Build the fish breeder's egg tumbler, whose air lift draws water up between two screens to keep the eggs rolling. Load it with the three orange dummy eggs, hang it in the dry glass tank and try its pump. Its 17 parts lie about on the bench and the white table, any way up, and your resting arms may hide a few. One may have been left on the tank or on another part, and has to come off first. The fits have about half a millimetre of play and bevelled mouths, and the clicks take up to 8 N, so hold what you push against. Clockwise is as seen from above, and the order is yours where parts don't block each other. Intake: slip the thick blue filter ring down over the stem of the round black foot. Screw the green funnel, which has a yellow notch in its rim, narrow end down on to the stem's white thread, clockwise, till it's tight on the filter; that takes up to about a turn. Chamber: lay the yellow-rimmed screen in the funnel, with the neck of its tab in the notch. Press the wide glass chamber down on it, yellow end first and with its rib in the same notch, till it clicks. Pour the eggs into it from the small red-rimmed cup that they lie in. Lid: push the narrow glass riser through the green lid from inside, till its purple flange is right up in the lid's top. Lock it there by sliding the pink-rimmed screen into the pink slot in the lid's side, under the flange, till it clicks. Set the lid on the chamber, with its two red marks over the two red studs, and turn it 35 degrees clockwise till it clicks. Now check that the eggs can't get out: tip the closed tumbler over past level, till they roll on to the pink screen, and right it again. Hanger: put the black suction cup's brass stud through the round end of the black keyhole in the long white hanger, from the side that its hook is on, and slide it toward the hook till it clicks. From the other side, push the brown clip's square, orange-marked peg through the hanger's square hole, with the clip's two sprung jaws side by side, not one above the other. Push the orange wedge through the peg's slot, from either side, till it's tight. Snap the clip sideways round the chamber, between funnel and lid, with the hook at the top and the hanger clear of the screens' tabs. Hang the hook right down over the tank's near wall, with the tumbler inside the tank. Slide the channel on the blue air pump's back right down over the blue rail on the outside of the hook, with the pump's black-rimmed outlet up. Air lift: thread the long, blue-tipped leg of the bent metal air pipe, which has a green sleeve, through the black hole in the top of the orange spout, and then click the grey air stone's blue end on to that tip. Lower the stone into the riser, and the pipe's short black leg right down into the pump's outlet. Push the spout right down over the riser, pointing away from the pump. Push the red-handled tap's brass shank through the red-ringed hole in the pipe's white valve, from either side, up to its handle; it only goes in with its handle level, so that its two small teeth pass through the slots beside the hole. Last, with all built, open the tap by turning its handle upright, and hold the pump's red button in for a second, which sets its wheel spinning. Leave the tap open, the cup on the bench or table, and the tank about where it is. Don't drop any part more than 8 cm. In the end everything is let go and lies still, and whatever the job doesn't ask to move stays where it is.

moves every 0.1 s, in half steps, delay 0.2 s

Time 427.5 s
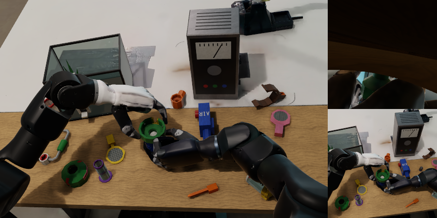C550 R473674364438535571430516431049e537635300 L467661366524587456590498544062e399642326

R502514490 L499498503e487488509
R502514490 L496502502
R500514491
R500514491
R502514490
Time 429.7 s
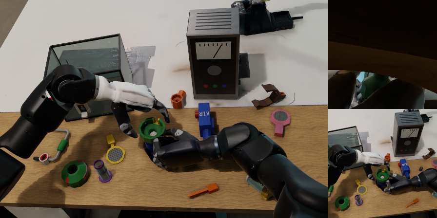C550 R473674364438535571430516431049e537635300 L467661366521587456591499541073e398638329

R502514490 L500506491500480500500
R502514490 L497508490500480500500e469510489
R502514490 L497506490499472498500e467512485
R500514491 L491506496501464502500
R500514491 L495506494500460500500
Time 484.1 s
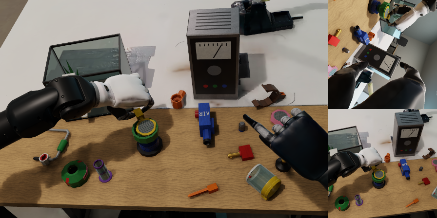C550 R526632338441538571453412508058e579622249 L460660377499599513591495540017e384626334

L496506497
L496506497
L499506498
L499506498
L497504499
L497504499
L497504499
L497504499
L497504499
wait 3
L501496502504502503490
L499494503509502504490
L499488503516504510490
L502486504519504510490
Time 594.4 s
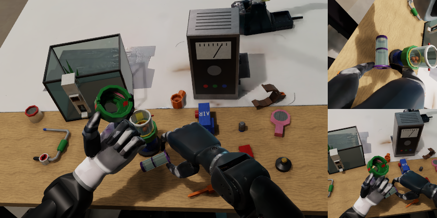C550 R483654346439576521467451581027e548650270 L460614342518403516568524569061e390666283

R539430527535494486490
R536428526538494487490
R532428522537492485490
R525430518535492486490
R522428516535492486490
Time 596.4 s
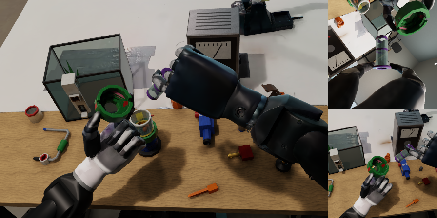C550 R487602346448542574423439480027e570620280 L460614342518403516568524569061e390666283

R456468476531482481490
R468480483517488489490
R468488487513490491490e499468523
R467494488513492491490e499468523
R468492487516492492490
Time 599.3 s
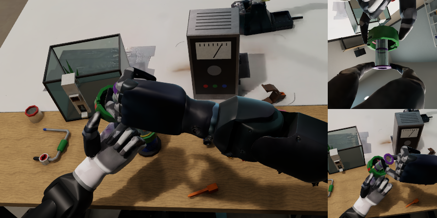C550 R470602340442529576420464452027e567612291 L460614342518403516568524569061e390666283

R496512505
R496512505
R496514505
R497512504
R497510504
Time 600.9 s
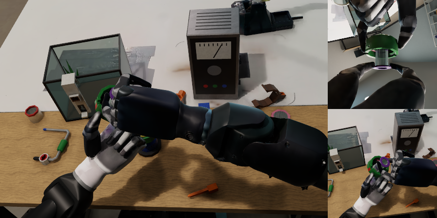C550 R468606341442529576420464453027e564615292 L460614342518403516568524569061e390666283

R493510504
R495506503
hold
hold
hold
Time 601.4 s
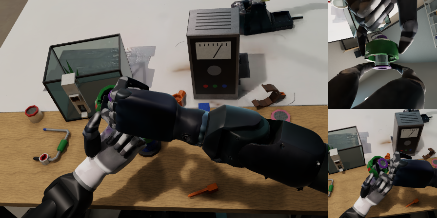C550 R466607342442529576420464453027e563617293 L460614342518403516568524569061e390666283

hold
R500498500502500499515
R500500500502500499515
R500500500500500500510
hold
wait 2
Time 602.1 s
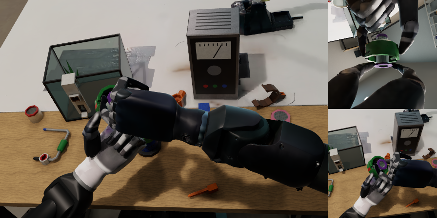C550 R466607342442529576419464453031e563617293 L460614342518403516568524569061e390666283

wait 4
R503496494
R509494486
R519488476
R526484468497500499500
R523476474490502498496 L495500507
R518470482485502497500 L490502515497494499490
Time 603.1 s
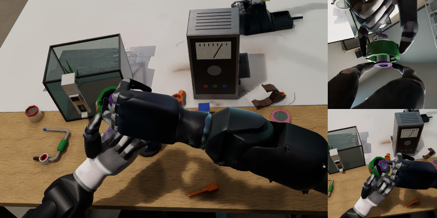C550 R469606339443531576419463454032e565614292 L461613340518403514571523567061e390666283

R505466493479500495491 L487504518497492499490
R498462501477500494492 L484504522497490499490
R496460505478500493487 L484506524497490499490
R494460505481500494487e499426528 L484508522496492500490
R493466508480500497481e498428526 L488512520496492500490
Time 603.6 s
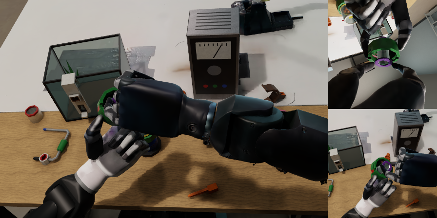C550 R470604338446553566416456467032e568605293 L462611339517402512571521567061e390666284

R492474511479500495481 L493514517495494503490
R491484509477500494479 L498514513495496503490
R490490507477500494490 L500508504
R489498506479498495490 L504502495
R488504504482498496490e490462515 L504500495
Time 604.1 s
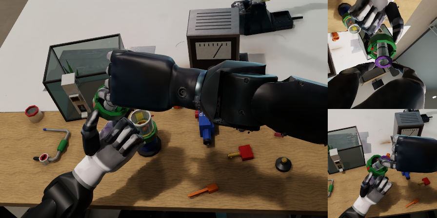C550 R469600341450567554414453479032e567593298 L460613343517403515568522570061e390666284

R489506501485498497490e491462514 L503498496
R491504500489498497490
R493504499492498497490
R495502498
R495502494
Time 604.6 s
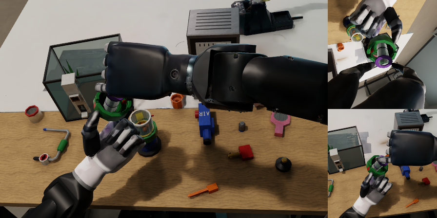C550 R468601342452576543413452488032e565587301 L460613343517403516568523570061e390666283

R495502494
R495500494
R495502494
R495500494
R495502494
R495502496
R498500496
R498500496
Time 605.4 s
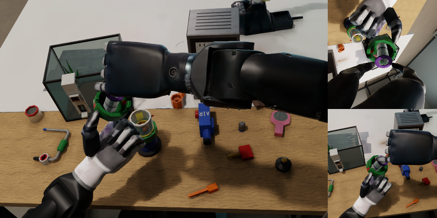C550 R468602342452577543413453487032e564586301 L459614343517403516568524570061e390666283

R498500496
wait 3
R496504497
R495506498
R493512499503500501490
R491514500
R492514497e497498504
R490518498501500502490e496498505 L505498497
R489520497503500501490 L506496495
R491518496 L507492492
R490518494 L509492491
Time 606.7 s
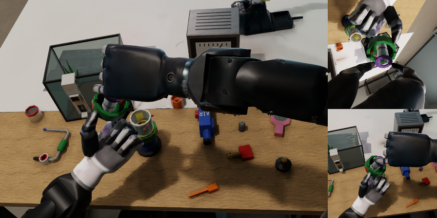C550 R467603343452574547413452487032e564587302 L458615344517403518566525571061e389666283

R490520494499500498490 L511492490
R492520493 L511490490504504498490
R493518490 L512490489504506500490
R494518492 L512490489504506500490
R494516492 L512490489504506500490
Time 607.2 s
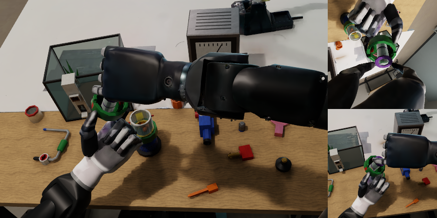C550 R466603344452573548413452487032e563587302 L458615344517403518566525571061e389666282

R493516490 L512490489504506500490
R494516492 L512490489504506500490
R494516492 L512490489
R494516492 L512490489
R494516492 L512490489
R494516492 L512490489
R494516492 L512488489
R494516492 L514488488
R494516492 L514488488
R494516492497498499514 L512488489
R494516492497498499512 L512488489
R494516492497498499508 L512488489
R497508495 L507492496
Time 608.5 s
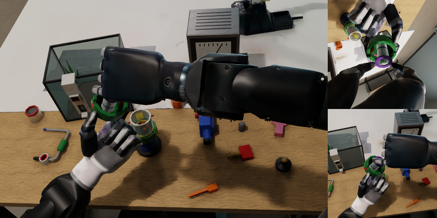C550 R466604343452574548413452487032e563588302 L458615344518403518567525570061e389666283

R505498504
R505498504
R506492503
R510486502
R513480500
R515476499
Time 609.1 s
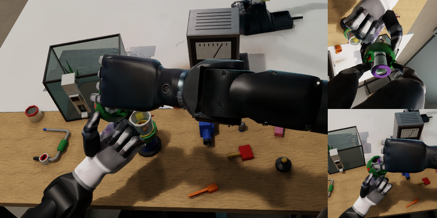C550 R465606342452575545413452487034e563588302 L460614342518403515569523569061e389666284

R513480502
R508486507
R505492506
R505494506
R505494506
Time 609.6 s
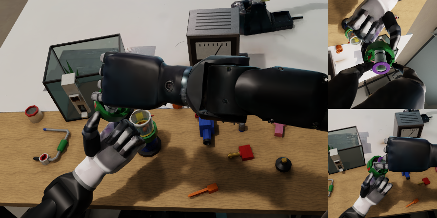C550 R466604341452575545413452486034e564587301 L460614342518403515569523569061e390666284

R505494506
R505494506
R505496504
R502496504
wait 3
R502494499
R505492497
R508486498
R508482498
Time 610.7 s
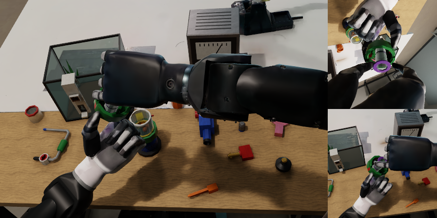C550 R467603341452575545413452487034e565586301 L460613342517403515569523569061e390666284

R503484501
R500492504
R501502502499498498464
R500504500499498498464
R499504498498500501492
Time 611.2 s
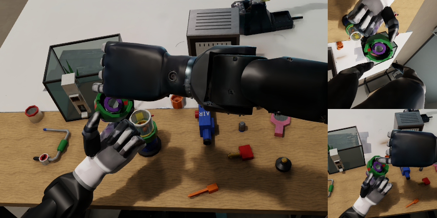C550 R468599341452574546413452486012e565584300 L460614342518403515569523569061e390666284

R499506498
R500506500
R500506500e500494500
R502506499
hold
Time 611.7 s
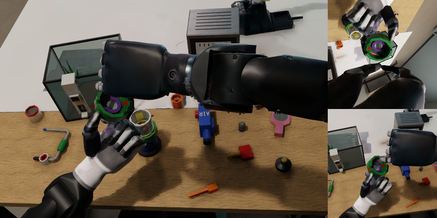C550 R468599341451574546413452486000e565584300 L460614342518403515569523569061e390666284

hold
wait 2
R496506502
R495510503
R488520504
R485528506
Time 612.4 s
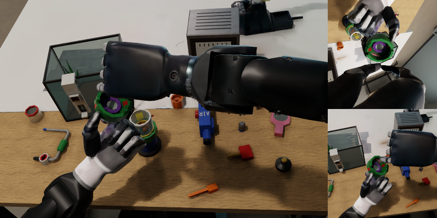C550 R468600341452574546413452487000e565584301 L460614342518403515569523569061e390666284

R482536505
R480538506499500498500
R486526503
R488522502
R489522506
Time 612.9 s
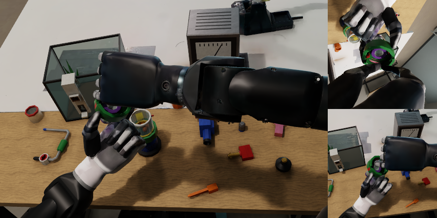C550 R464606342451574546413452485000e562587303 L460614342518403515569523569061e390666284

R492520502
R492518502
R493516504
R492514502
R492514502
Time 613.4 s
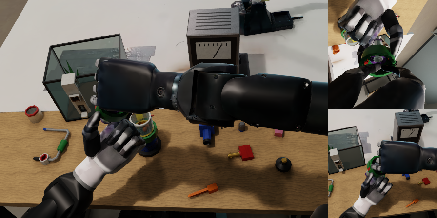C550 R462609343452574546413452486000e561590305 L460614342518403515569523569061e390666284

R492516502
R494516501
R495516498 L501498497
R495516498 L503496496
R494514497 L503496496
